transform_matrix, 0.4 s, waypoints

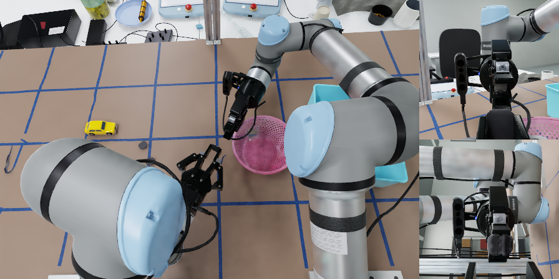R 474 -36 190, -87 50 0, 0 -1 -100, 47. L 419 3 187, 87 -49 -1, -49 -87 0, 25. Camera 167 -10 806, 42 4 -91, -2 -100 -5
right matrix: 0.496 0.001 -0.869 0.474 0.868 -0.006 0.496 -0.036 -0.004 -1.000 -0.003 0.190; gripper: 0.047
left matrix: 0.004 -0.490 0.872 0.419 -0.005 -0.872 -0.490 0.003 1.000 -0.002 -0.006 0.187; gripper: 0.025

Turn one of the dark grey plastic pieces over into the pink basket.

right matrix: 0.495 -0.006 -0.869 0.469 0.869 -0.004 0.495 -0.032 -0.007 -1.000 0.003 0.188
left matrix: 0.002 -0.491 0.871 0.425 -0.004 -0.871 -0.491 -0.004 1.000 -0.002 -0.004 0.188; gripper: 0.000
